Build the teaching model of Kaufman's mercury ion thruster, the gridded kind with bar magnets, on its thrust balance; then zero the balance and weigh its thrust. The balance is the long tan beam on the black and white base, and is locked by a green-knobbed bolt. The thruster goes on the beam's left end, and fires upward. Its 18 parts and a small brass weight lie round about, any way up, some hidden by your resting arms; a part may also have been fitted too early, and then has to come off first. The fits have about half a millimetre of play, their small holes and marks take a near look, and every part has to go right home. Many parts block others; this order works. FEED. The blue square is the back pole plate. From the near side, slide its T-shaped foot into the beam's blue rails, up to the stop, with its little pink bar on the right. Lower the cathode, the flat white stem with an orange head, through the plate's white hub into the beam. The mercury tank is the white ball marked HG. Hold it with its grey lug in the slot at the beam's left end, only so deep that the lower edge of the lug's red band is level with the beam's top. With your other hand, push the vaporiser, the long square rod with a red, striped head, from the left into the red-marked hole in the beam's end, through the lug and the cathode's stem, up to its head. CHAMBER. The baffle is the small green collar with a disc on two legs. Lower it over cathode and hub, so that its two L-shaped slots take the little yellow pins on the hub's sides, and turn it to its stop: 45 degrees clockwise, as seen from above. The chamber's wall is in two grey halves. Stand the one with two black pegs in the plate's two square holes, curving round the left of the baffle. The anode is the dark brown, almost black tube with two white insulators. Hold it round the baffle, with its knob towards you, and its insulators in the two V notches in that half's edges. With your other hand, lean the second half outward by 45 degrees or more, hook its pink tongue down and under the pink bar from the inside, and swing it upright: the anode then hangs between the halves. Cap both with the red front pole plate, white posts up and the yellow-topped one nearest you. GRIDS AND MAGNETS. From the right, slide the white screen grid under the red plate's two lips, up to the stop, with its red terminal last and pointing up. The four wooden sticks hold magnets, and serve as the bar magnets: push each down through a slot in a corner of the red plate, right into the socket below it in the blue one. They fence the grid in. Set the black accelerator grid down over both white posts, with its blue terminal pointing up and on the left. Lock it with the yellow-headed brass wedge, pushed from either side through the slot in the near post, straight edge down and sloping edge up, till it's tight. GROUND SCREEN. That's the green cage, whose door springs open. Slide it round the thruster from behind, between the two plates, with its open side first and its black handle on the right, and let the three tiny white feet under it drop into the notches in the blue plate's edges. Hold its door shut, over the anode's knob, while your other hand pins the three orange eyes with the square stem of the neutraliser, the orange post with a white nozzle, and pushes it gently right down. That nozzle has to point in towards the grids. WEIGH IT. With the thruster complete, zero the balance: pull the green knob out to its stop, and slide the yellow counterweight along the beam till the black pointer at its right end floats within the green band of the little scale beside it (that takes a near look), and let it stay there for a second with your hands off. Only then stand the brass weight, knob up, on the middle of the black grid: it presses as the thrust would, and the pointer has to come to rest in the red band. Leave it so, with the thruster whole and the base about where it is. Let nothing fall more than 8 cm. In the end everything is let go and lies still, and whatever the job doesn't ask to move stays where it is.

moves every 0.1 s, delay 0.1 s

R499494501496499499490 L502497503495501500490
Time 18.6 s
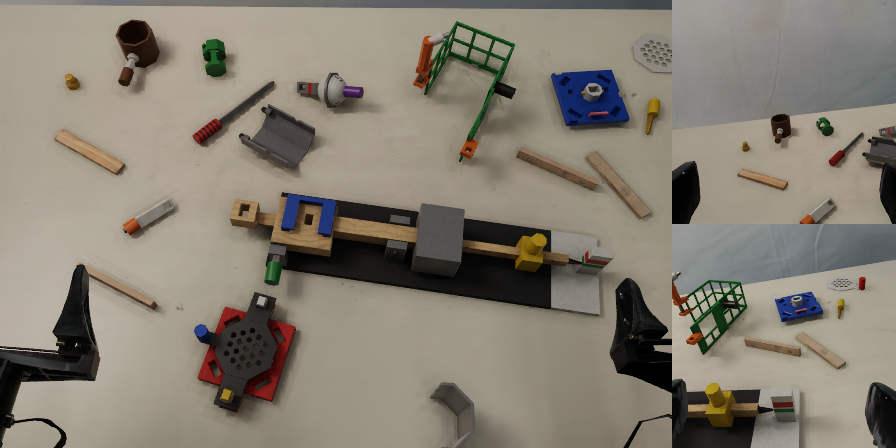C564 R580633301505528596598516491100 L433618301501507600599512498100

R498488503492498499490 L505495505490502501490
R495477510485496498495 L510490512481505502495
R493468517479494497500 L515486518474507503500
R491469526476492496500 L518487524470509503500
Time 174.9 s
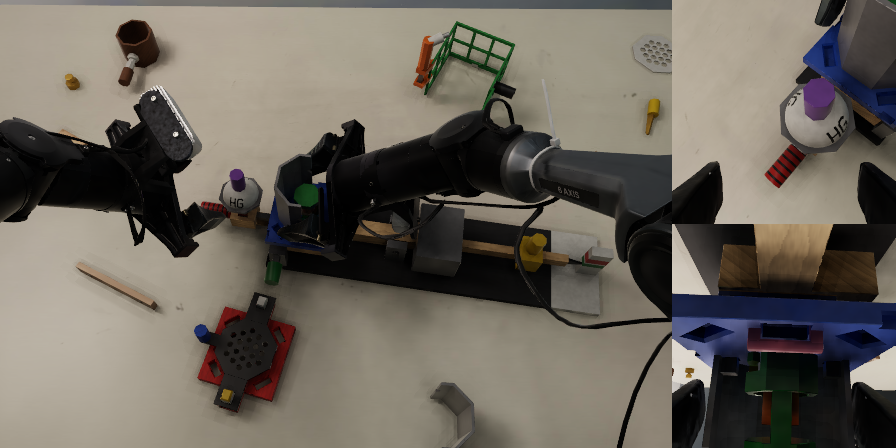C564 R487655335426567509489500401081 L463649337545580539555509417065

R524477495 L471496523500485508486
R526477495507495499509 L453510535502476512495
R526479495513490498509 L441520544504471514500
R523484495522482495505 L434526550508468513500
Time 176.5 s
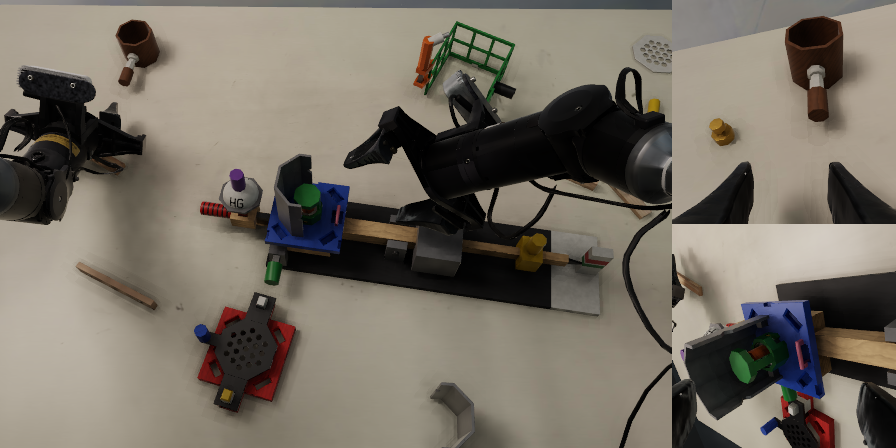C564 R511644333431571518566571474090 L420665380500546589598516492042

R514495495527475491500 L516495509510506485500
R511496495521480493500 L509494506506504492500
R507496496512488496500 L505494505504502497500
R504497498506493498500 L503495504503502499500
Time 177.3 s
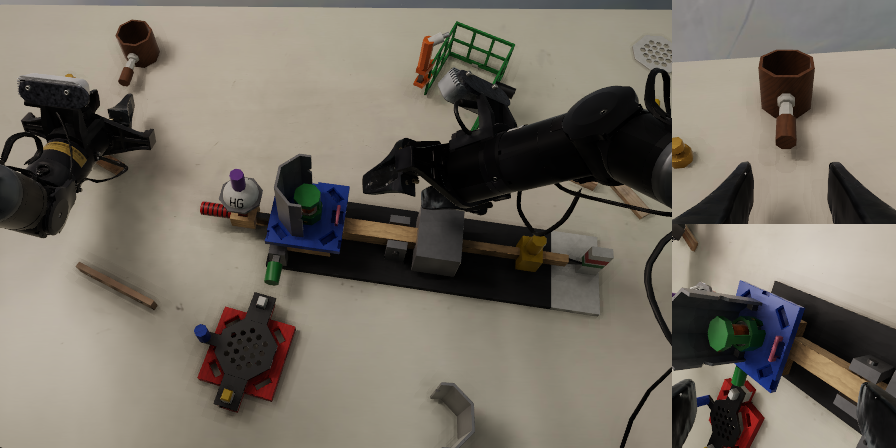C564 R516643332433571519574565518090 L425665382511535593599501488042

R500496499
R500497499
hold
hold
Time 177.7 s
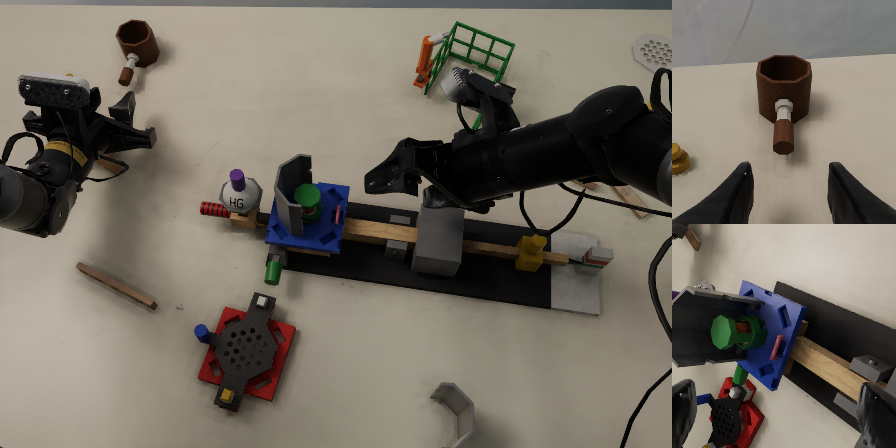C564 R517643332432571519574565519090 L425664382512534593599500488042

hold
hold
L501502506
L501503512
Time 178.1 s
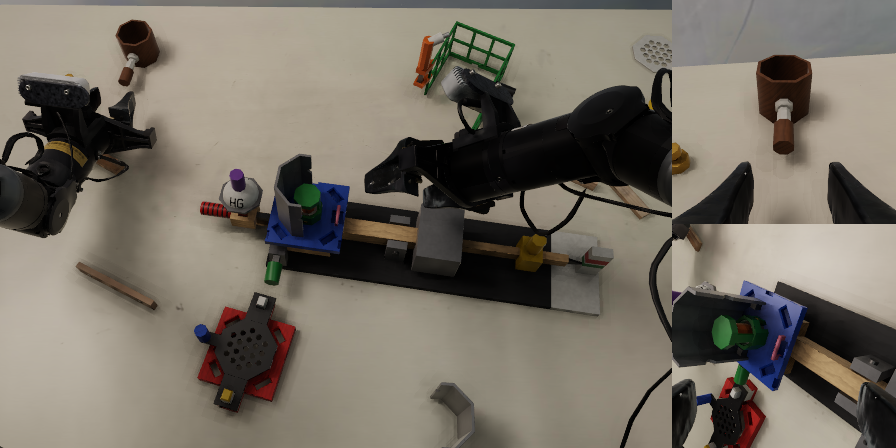C564 R517642332432571520573565519090 L425664383512534593599500488042

L502506522
L502509528500500500500
L505511528
L507512525
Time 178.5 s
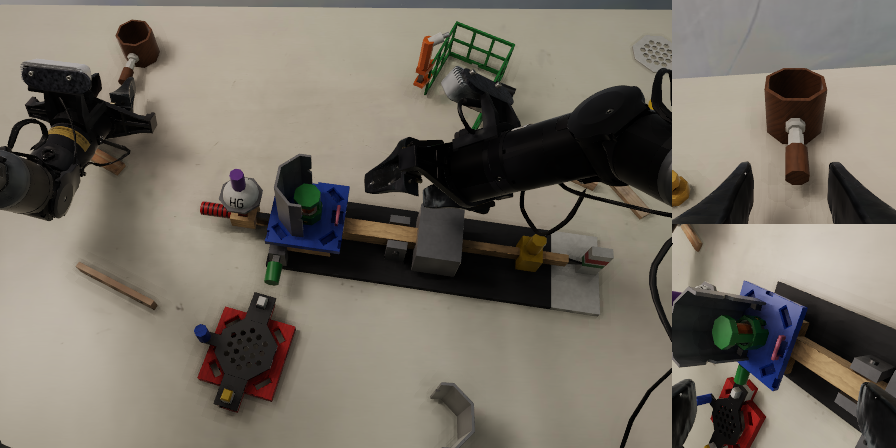C564 R517642332432571520573565519090 L424665390511532594599501488042

L507510517
L506508511
L504505505
L503504502
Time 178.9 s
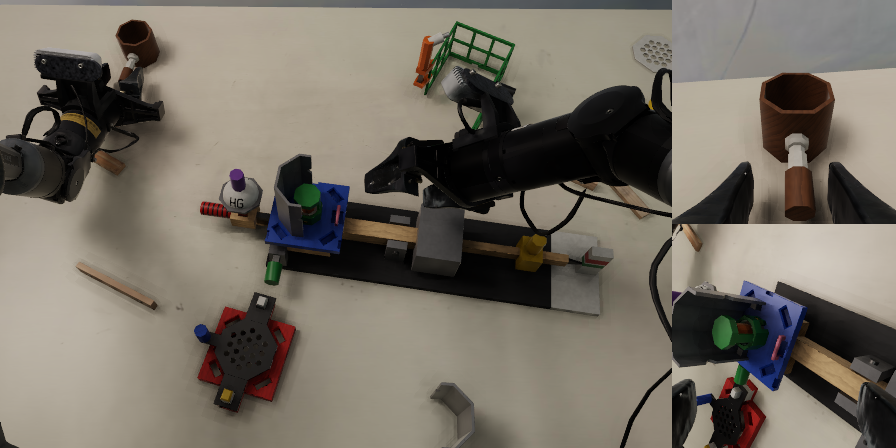C564 R517642332432571520573565519090 L425668396511532594599501488042

L503503500499500500483
L503503500499500500483
L503502500499500500491
L503501500
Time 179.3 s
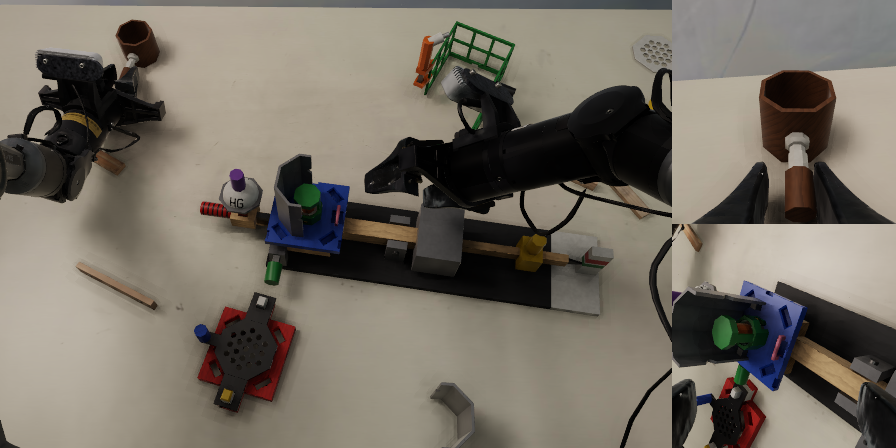C564 R517642332432571520573565519090 L425669397511532594599501488025

L503501500
hold
hold
L499500500499499500476
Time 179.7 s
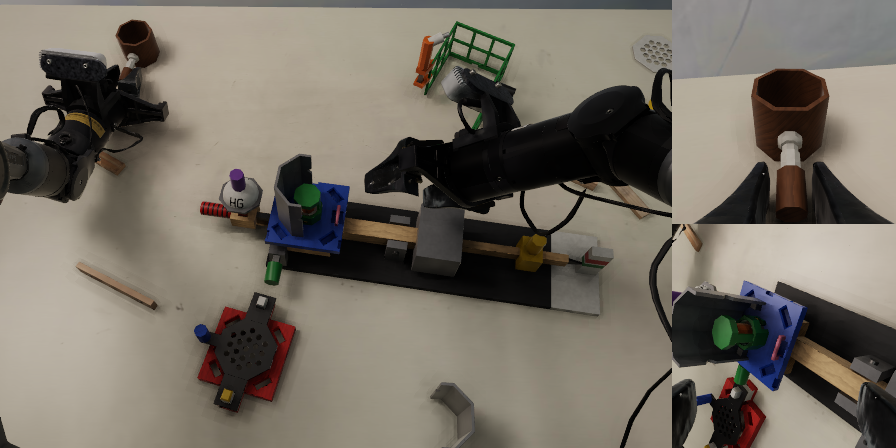C564 R517642332432571520573565519090 L426669397512533594599501487025

L499500500500499500476
L499499500500500501487
L499499500500500501487
L500500500500500500487
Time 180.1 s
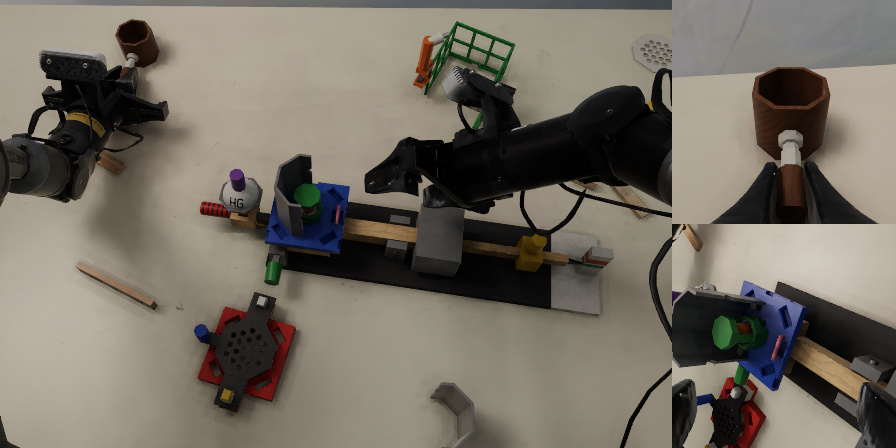C564 R517642332432571520573565519090 L426669397511533594599500488015

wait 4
L499494500
L497488500
L498477499
L500467498501500501490
L505458493501502504490
L508453488501504506490
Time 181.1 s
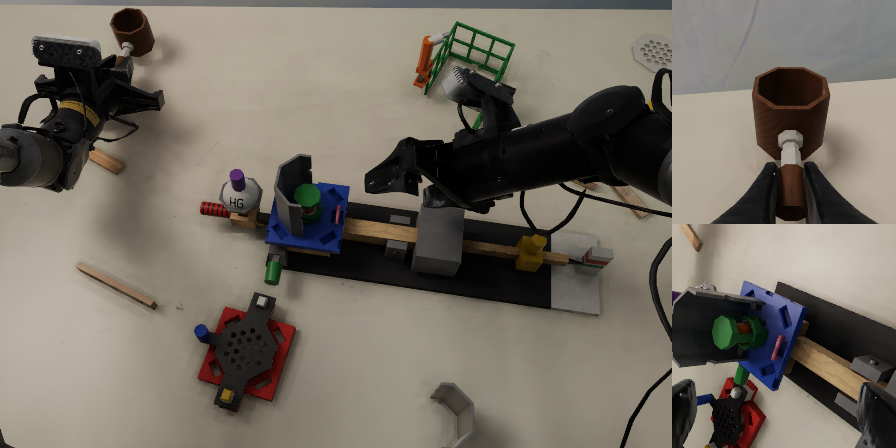C564 R517642332432571520573565519090 L425662397510533594599502488014

L515450479502506511490
L520447472503508514490
L522448465503509517490
L522449461504510519490
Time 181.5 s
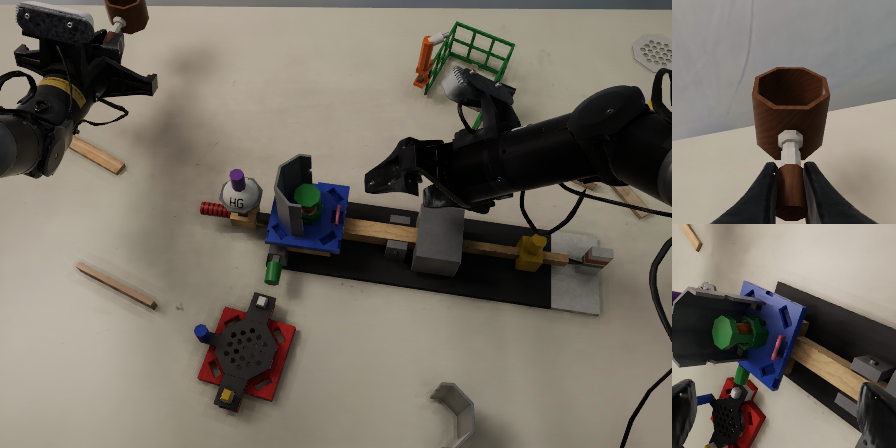C564 R517642332432571520573565519090 L429645391512533594598513483015

L520452456504510520490
L519455453504509521490
L518460449504509520490
L518464447504508520490
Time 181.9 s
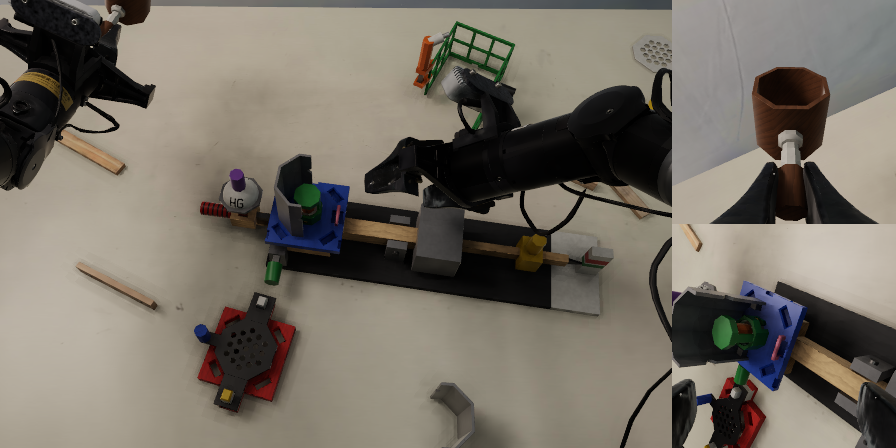C564 R517642332432571520573565519090 L436627377515531594590535474015

L524468453506507511490
L531471459507506502490
L539472471507503487490
L543472478507500475490
